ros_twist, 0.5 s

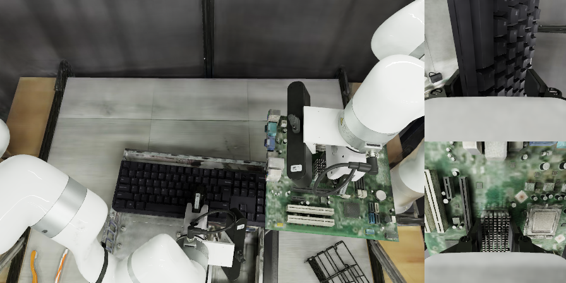R -60 -264 337, 0 0 -100, 100 -8 0, 36. L -68 -9 110, 79 -7 -61, 61 -6 79, 77. Camera -312 -37 973, 43 0 -90, 2 -100 1

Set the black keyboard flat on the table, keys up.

right_twist: {linear: {x: 0.000, y: 0.000, z: 0.000}, angular: {x: 0.00, y: 0.00, z: 0.00}}
right_gripper: {position: 0.000}
left_twist: {linear: {x: 0.007, y: -0.001, z: -0.006}, angular: {x: 0.00, y: 0.00, z: 0.00}}
left_gripper: {position: 0.076}
